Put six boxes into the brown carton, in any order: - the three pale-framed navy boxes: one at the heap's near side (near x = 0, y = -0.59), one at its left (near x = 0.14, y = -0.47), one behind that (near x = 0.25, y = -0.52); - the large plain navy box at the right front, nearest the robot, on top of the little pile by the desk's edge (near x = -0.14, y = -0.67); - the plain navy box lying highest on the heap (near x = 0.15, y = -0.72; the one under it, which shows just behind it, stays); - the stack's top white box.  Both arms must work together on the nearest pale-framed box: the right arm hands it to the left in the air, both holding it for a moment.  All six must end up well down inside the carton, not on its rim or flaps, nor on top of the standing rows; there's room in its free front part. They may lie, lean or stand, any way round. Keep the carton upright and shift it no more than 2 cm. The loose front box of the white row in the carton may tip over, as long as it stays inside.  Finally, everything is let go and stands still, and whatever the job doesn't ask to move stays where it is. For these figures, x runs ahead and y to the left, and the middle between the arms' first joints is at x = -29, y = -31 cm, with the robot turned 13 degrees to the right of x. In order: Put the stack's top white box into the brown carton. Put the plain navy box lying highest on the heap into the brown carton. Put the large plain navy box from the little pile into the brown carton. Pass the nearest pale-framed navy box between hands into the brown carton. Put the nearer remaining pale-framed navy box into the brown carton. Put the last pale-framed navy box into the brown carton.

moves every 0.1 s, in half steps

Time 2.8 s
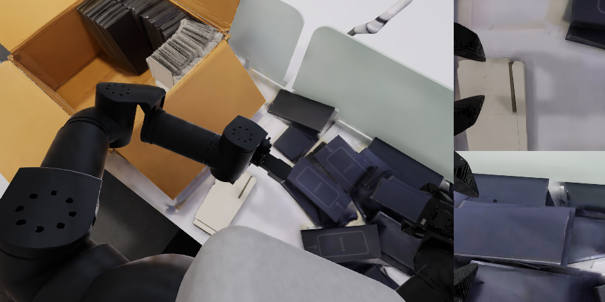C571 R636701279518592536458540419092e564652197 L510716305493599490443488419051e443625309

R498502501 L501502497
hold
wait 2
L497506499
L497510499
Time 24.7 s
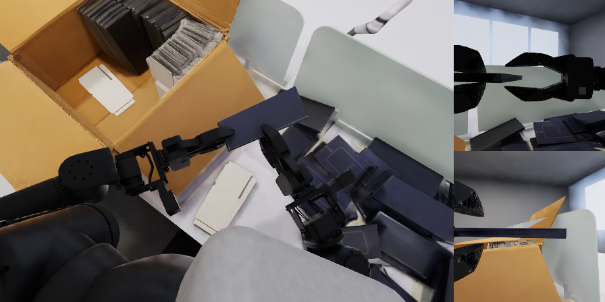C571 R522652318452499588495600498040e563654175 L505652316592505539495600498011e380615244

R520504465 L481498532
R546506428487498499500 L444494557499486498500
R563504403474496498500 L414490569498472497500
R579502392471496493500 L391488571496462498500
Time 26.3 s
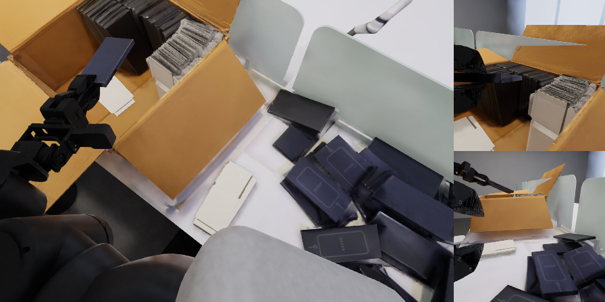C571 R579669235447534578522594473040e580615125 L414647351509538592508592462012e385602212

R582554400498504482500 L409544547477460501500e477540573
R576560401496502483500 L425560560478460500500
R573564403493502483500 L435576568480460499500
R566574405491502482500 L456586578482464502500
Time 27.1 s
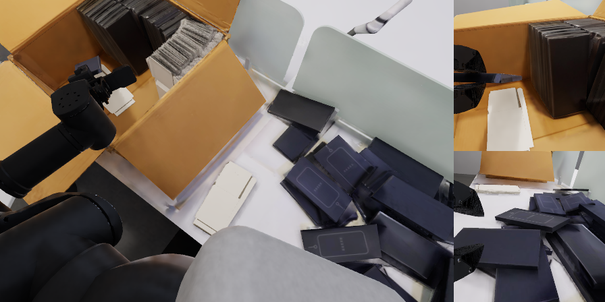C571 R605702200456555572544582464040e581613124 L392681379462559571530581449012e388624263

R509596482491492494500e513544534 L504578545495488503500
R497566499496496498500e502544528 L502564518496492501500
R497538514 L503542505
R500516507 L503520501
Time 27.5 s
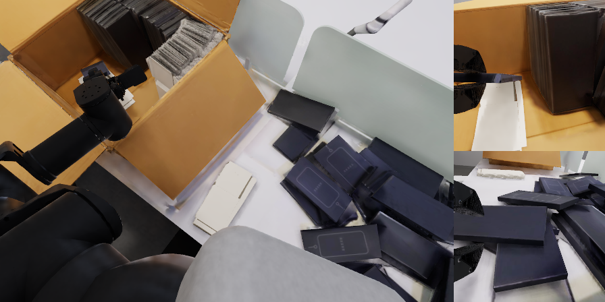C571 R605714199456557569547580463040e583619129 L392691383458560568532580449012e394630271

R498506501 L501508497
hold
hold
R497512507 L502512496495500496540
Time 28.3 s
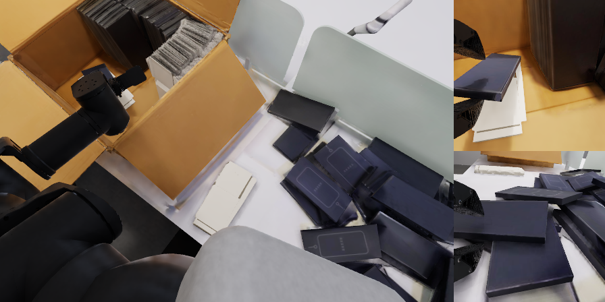C571 R603719203456558569547580463040e582623131 L394702380465574557541567438058e395629273

R487510521 L502548489482498488505
R489506519 L506548487482498488500
R488504518 L504544488483498489500
R493502512 L509534482487498492500
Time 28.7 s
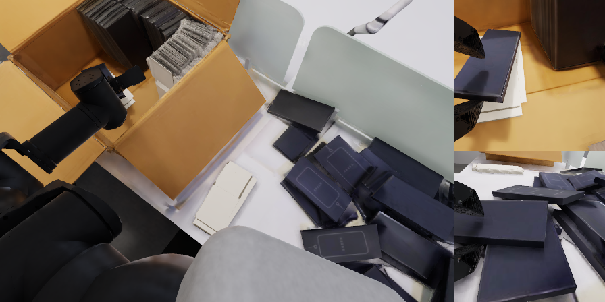C571 R601720206456558569547580463040e581624132 L396711377471583547547555431061e396628276

R496500505 L516526470487500492500
L519516471490500492500
L517504474493500497500
L510500486
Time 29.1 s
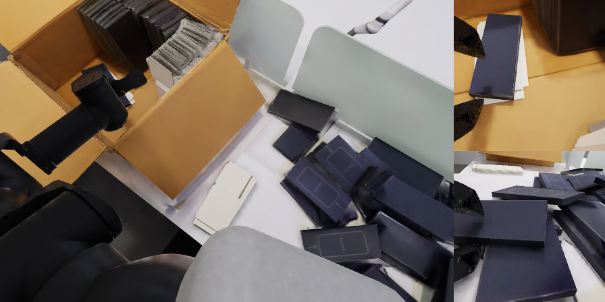C571 R601720207456558569547580463040e581625132 L398714372474587542549549428061e396628276

L506502494
hold
hold
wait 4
R504498495503500505467 L502480499
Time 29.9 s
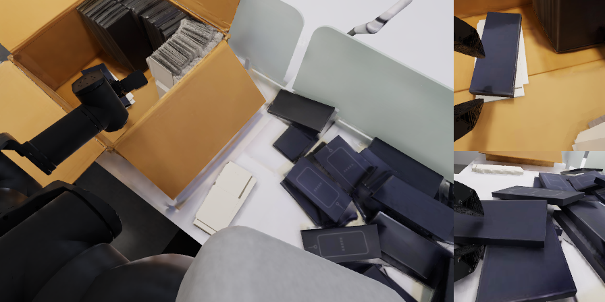C571 R600720207455556569546581464036e581625133 L399714371474587541549549427061e395627275

R507496493509500506467 L504462495
R512488492523500513476 L507420493504506499500
R511480491534500523487 L512390485508510502500
R507480493536500524490 L522376478519522504500
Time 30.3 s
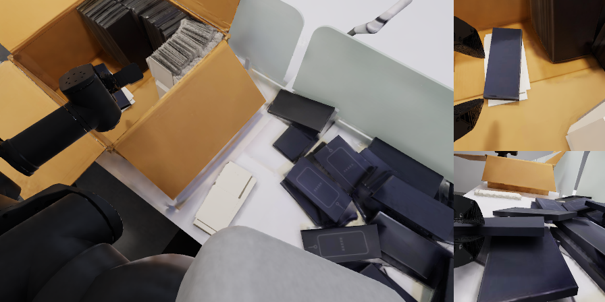C571 R601715205449534579534592482014e583628138 L401697369476585546544552427061e388621271

R506476501534500523493 L532378472528534506500
R504460507522502514494 L528408459525532505500
R506448506509502506495 L525426462522526504500
R506444498 L517454472514518503500
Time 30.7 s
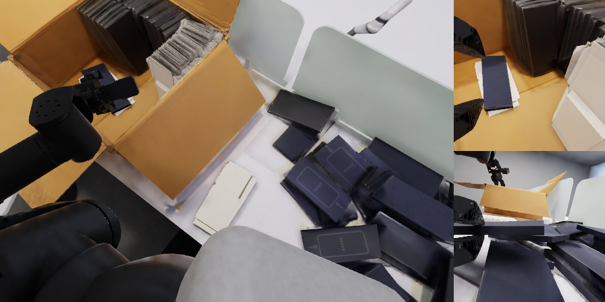C571 R602706207447518583525597495013e585630142 L408679362486575564527565429061e380615254

R504454495 L509472482508510502500
R499474496 L500486493504504499500
R499492496 L499494498
L496498501
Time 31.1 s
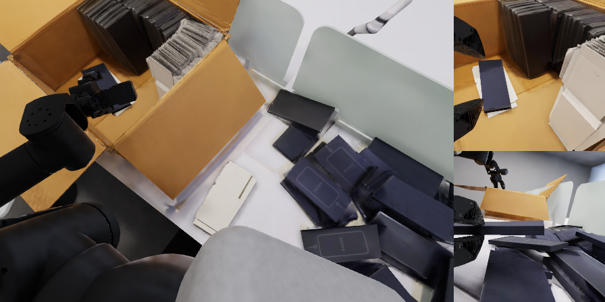C571 R601702206447518583525597495013e584627138 L409676361488574567524567430061e379613250

hold
hold
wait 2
R493488514 L506492494503504501489
R483478528498502501490 L514484488506508501489
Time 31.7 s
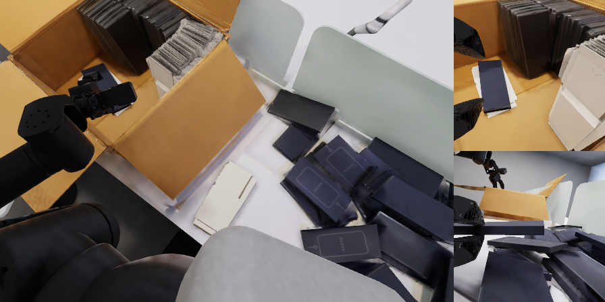C571 R601700208447519583525597494013e584626136 L410675360489573568523568431057e379612247

R460454558498502504490 L534464472510518501491
R442438579499504506490 L550448459514526500500
R431426592502502506504 L560442446518530498500
R430426593501500509500 L563440439521532498500
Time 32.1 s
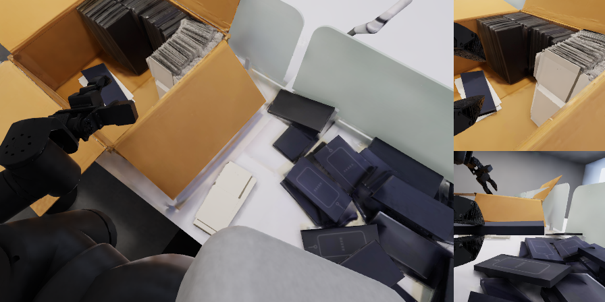C571 R589689225449518584520598491013e578625131 L421665352505564577510576436051e379606232

R432424596501498509490 L564444433521532496500
R433424598501498509490e466548521 L564450431520532494500
R434424599502496511504e474554537 L562460430520532494500
R437424604505494511500 L563466429522532493500
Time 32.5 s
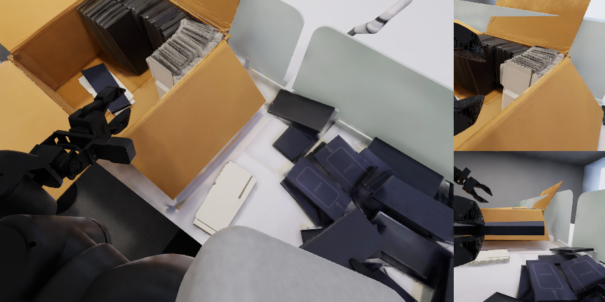C571 R575674244446515582513599490013e573633135 L437654339528549582500586449051e382594213

R434432607502490511490 L564478426519532492500
R428438608499490513490 L563488424516532492500
R426444609498490511504e528520553 L563498429514534493500
R425452610497492509500e529518558 L564504431514534493500
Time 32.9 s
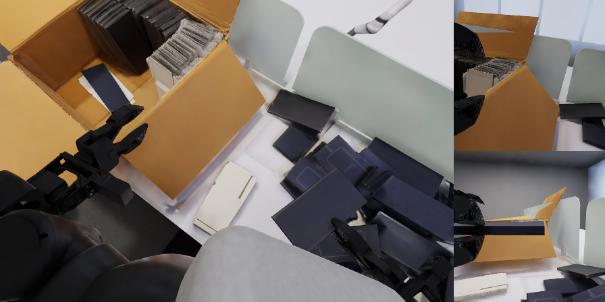C571 R562663267441513579505599488013e576640146 L452649324552535578494593463051e385585206

R421462608494494506490 L569508437514536493500e483478528
R419464612496498505490 L571510441514536493500e476494540
R417466613499504506504 L576512449516538494500
R417468613502506506500 L579512457516536494500
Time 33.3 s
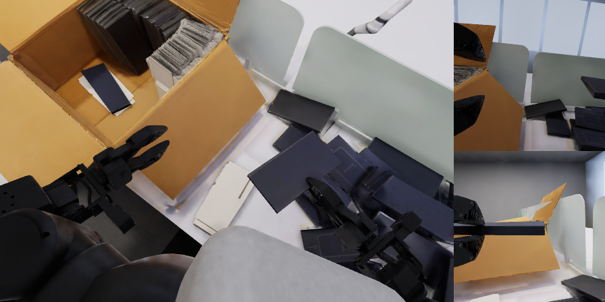C571 R547657290442514580502599484013e573647159 L468650312573523565490597477051e381585214

R414474613506510506490 L584508471517536493500
R415476614509514503490 L587506478518536491500
R423480597511514505504 L592504494519534489500
R433482583512514504500 L594502504521532488500
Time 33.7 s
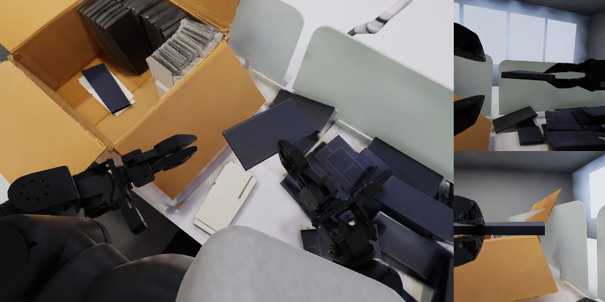C571 R532654312451508587498600490013e560655172 L485651309588510547493599493051e377598227

R456492556507510503490 L588500516513522491500
R467492534505504504490e502500518 L578502523507512496500
R489498517503504501504e527494504 L568500522503506498500
R489502502 L559500523
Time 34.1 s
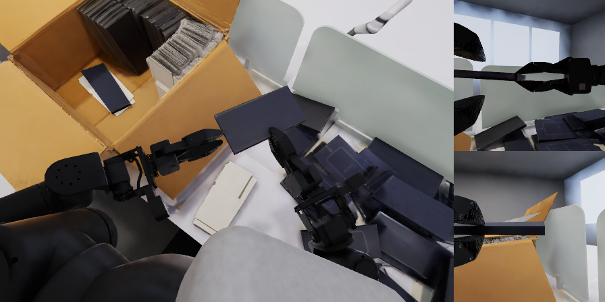C571 R528653318455505589497600493013e558656176 L500652313591506540495600498051e378610240

R493498500500498500490 L543500517
R498496501 L527500511
R498500501500500500504e519496499 L511502505
Re519496499 L504502502
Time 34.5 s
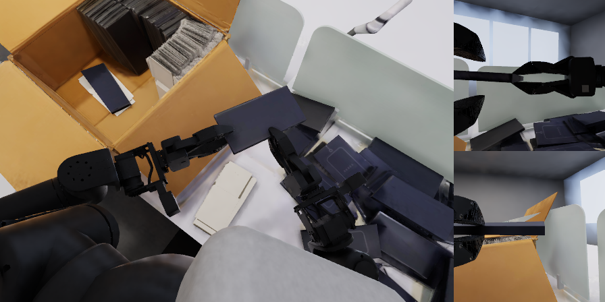C571 R528653318455505589496600493013e559655176 L505651315592505540495600498051e380615244

R496498501502498499490
R496496501
R498498501500500500504
hold
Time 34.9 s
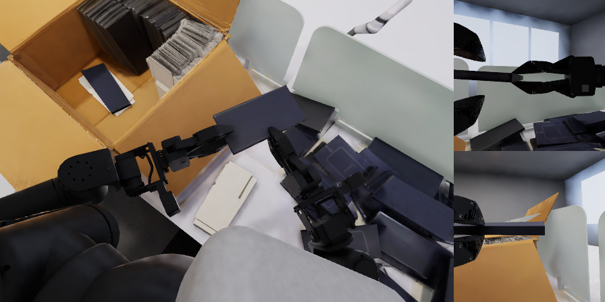C571 R527653318454504589497600493013e560655176 L505652315592505540495600498051e380615244

R498500501500500500490
hold
R497500499500500500504
L500496500500500500460
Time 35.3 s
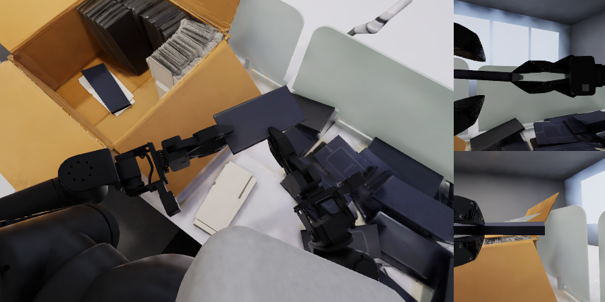C571 R527653318454504589496600493013e560655176 L505652315592505540495600498046e380615244

R498500501500498500490 L500492500500500500460
L500492500500500500467
R500500500500500500504 L502494499502500499485
L500498500500500500495
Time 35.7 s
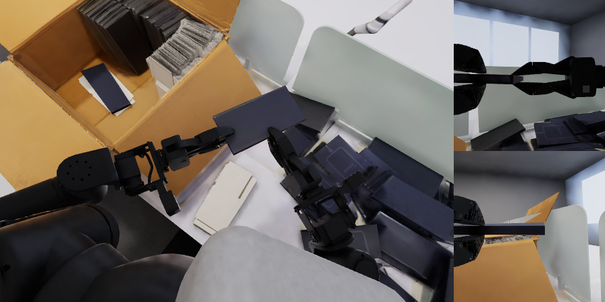C571 R527653318454504589496600493013e561655176 L505651315591505540495600498014e380615244

R498498501502500499490 L500498500
hold
R498500501500500500504 L499498498500500500505
hold
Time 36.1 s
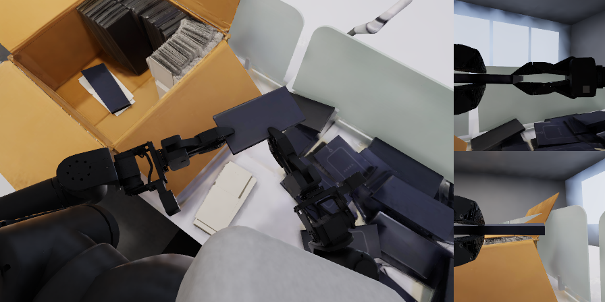C571 R527653318454504589496600494013e561655176 L505651315591506540495600498014e380614244

hold
R500500500500500500490
R500500500500500500532
R498500501500500500532
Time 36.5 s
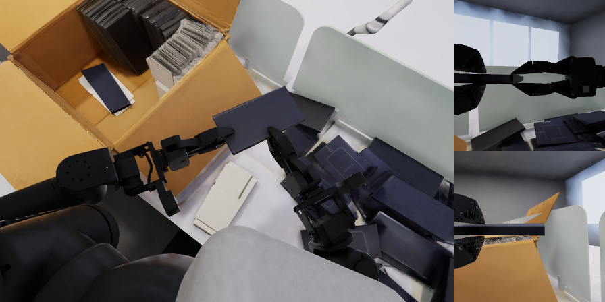C571 R527653318454504589496600494025e561655176 L505651315591506540495600498014e380614244

R498500501500500500526
R500500500500500500511
hold
hold
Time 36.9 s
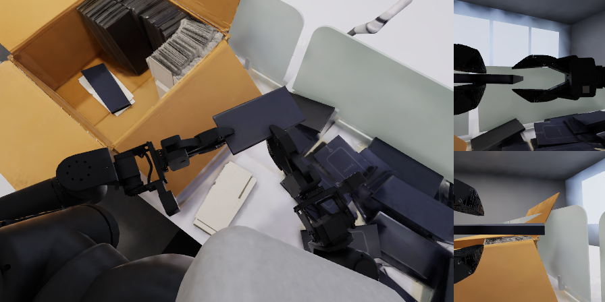C571 R527653318454504589496600494043e561655175 L505651315591506540495600498014e380614244

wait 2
R505500489 L492500517
R512500478 L483500533
R532502450493498497500 L452496568497482499500
R548502427486498497500 L426490590492468498500
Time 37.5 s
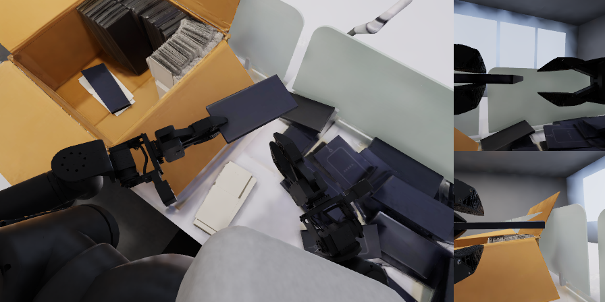C571 R531653311453507588497599490044e564653170 L499649324588505547496600495014e380613244

R565504418477498494500 L407488596487460499500
R568506414468494492500 L401484593487456499500
R575504414469492489500 L394478583489456498500
R576508416472492487500 L389476574489456498500
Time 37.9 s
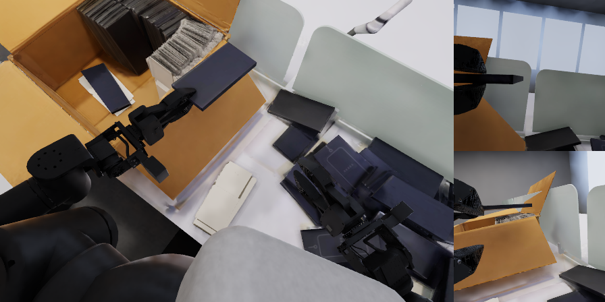C571 R545654293449528582502595469044e576644157 L478647343570510571501599485014e380613233

R578516419477492487500 L382478564490456499500
R578520419478492486500 L381476556488458501500
R581526419482494483500 L376480545486460500500
R582530421486492483500 L370480536484460501500
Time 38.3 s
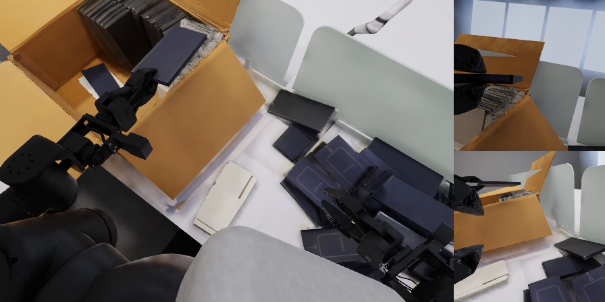C571 R559658276448544573515589457044e588631147 L452643354545519587507597475014e383611223

R580536422489494483500 L365490528481458503500
R583538426491496482500 L367494521479458504500
R579544423493498483500 L373508515476458504500
R579546423496502483500 L377516515474460505500
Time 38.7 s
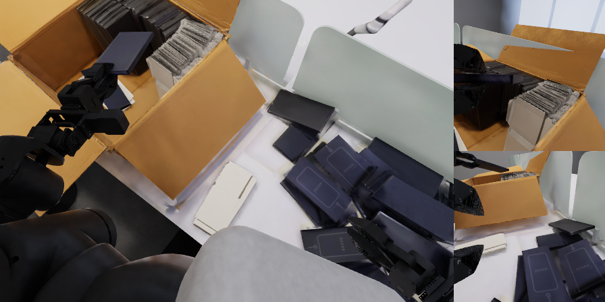C571 R575665260451553569527584454044e591621139 L424645358516537592514591461014e384611219

R574552424497506485500 L390532518473460503500
R573556425499506484500 L399540525472460502500e491530562
R569564430501512483500 L417560534472462502500e488536594
R569566434501516483500 L419574547475460502500
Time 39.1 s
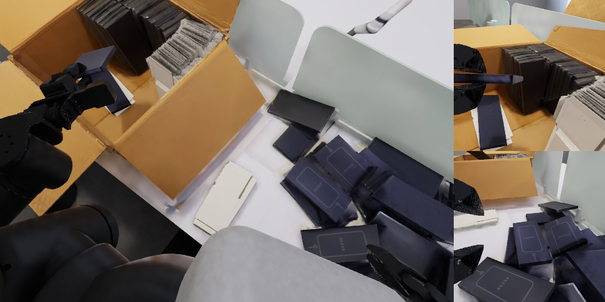C571 R589677246462559571535580452044e583622132 L402656362488555582526582449014e383616233

R559578444499520481500 L439590560479462504500
R557586452498522479500 L452596573483466507500
R538590470496522483500 L472600584491472511500
R532592486493524486500 L480598588497474514500
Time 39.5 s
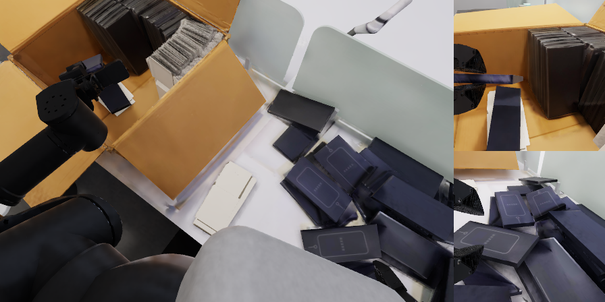C571 R600696237483565574538573444044e570629129 L392675377465561571534579449014e387624259

R511578502494516492500 L494592567497484509500
R498566508498506497500 L499584546497490507500
R499542513 L497562521498494504500
R497528509 L501544504
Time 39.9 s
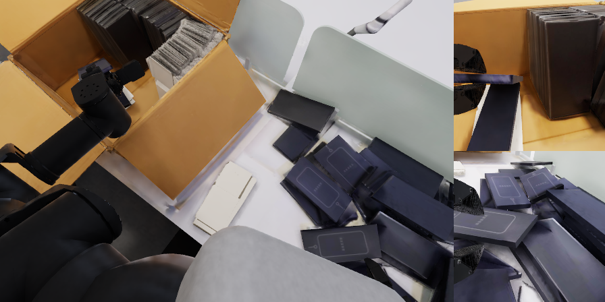C571 R601707238488567573538571441044e565634131 L392690385458560568534580450014e396631270

R499512506 L498520501
R499504503 L499508498
L498502501
hold
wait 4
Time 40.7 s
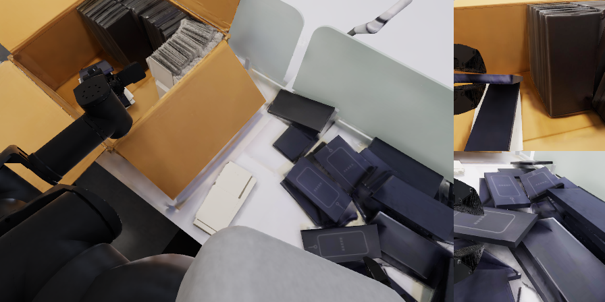C571 R601708239488567573537571441044e565635132 L392692385458560568534580450014e397632270

hold
R500512507 L501514497496500498540
R499524513 L502528496491500494540
R494526521 L504546492483500489540
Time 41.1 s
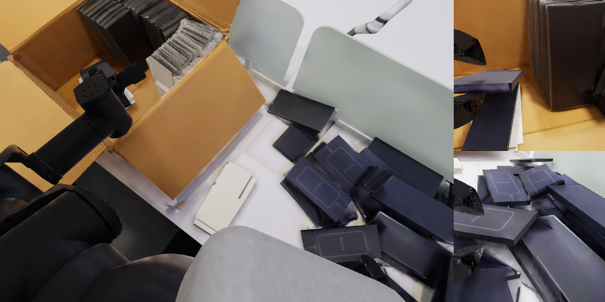C571 R601711241489567573537571441044e566636133 L392696384460565565537576446045e397632271

R495526525 L504554492479500487523
R496520527 L504550492481500489511
R497514524 L504546492482498491500
R498510523 L506542491483500489500
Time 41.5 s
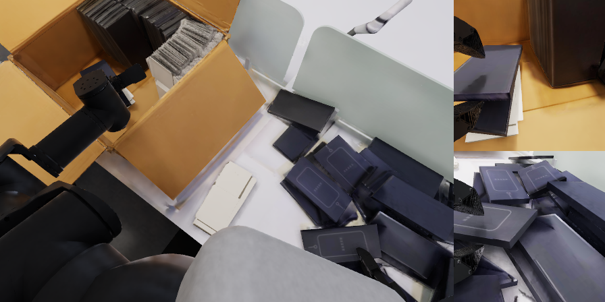C571 R600715245488567573537571441044e566639137 L394707382467577555543564436061e398631275

R497510521 L505538489484500491500
R498506511 L508528480486500493500
L517520472488500493500
L517510474492500496500
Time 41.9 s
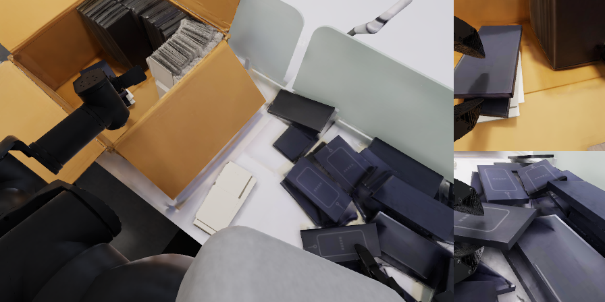C571 R600716247488567573537571441044e566640139 L396712378471583547547555431061e398631276

L516504477492500496500
L510500486
L502498496
hold
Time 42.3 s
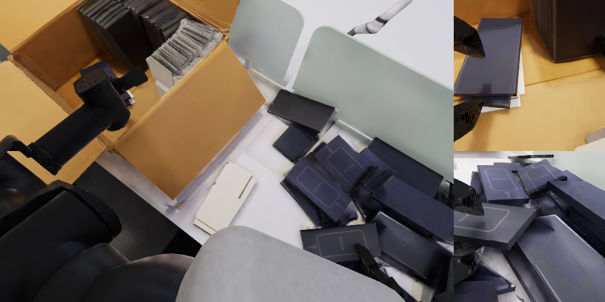C571 R600716247488567573537571441044e566640139 L398713376472585545548553430061e397630276

hold
hold
R503496493504500499463 L503480498
R508494487510500501463 L504462495
R507484486524502503473 L511420491506506501500
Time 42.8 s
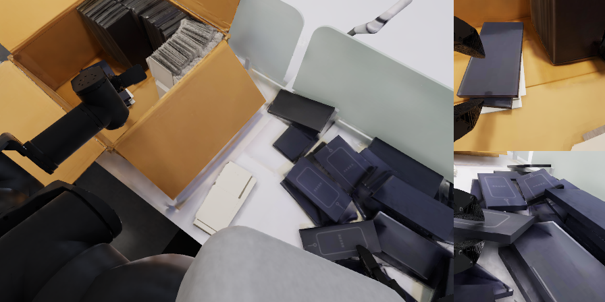C571 R600713248488560579537577448025e566639137 L398707374472585545547553429061e395628274

R508484483532502505482 L515390483508510502500
R503482486536500507485 L529376476517524503500
R502480492536500507489 L538376467524536503500
R498466494521500506492 L538406456521534503500
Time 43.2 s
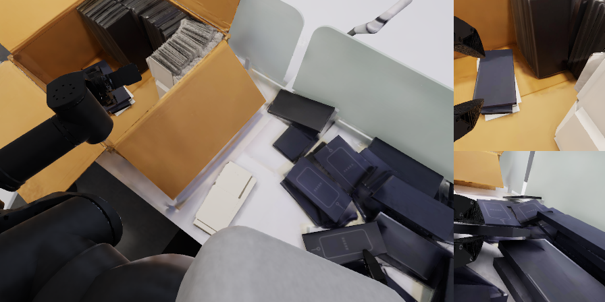C571 R601708246486537592533589469015e564638135 L405684369481578560533562429061e385619263

R498450497507500503493 L532426457518528502500
R503442501504500499493e487492484 L523452470513518501500
R504450499502500499493e487496487 L511470481510510501500
R501472502 L506486491504506499500
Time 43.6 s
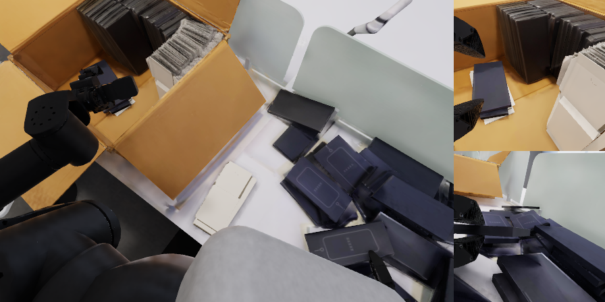C571 R601698246485535592533590471015e563637133 L409675364488572568524569431061e381616251

R501488502 L501496494
hold
hold
hold
